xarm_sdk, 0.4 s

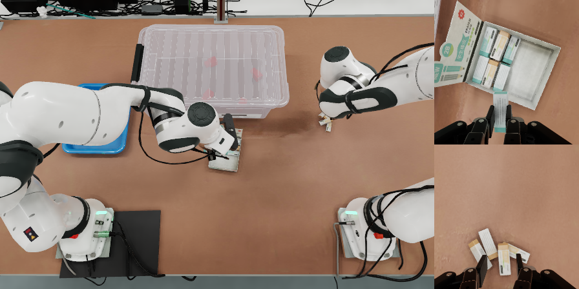R 411 -441 72, -9 -32 -94, -97 -17 15, 42. L 248 57 106, 9 -3 -100, -98 -20 -8, 18. Camera -82 21 1040, 35 1 -94, 0 -100 -1
right.set_servo_cartesian([410.7, -441.0, 72.4, 170.7, -17.2, -77.5])
right.set_gripper_position(398)
left.set_servo_cartesian([247.9, 56.7, 106.1, -175.4, -2.9, -78.8])
left.set_gripper_position(173)

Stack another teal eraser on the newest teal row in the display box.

right.set_gripper_position(396)
left.set_servo_cartesian([246.3, 3.9, 89.1, -169.6, -2.0, -85.1])
left.set_gripper_position(4)
